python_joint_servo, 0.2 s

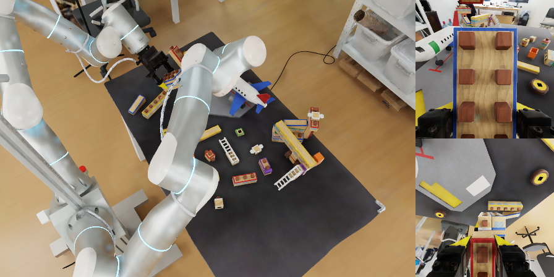R joints 35 -66 -3 61 11 23 104, 635 179 241, -26 65 -71, -93 -37 0, 31. L joints 14 -18 4 126 -9 67 98, 575 274 117, 27 -66 -71, -92 -38 0, 63. Camera 181 -611 1260, 28 41 -87, 83 -56 0
right.servo_j([0.614, -1.152, -0.051, 1.067, 0.195, 0.405, 1.813])
right.gripper.move(0.031)
left.servo_j([0.240, -0.306, 0.071, 2.195, -0.150, 1.175, 1.708])
left.gripper.move(0.063)

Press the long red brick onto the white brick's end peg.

right.servo_j([0.619, -1.189, -0.048, 1.066, 0.198, 0.430, 1.809])
right.gripper.move(0.000)
left.servo_j([0.239, -0.305, 0.069, 2.198, -0.150, 1.177, 1.709])
left.gripper.move(0.023)
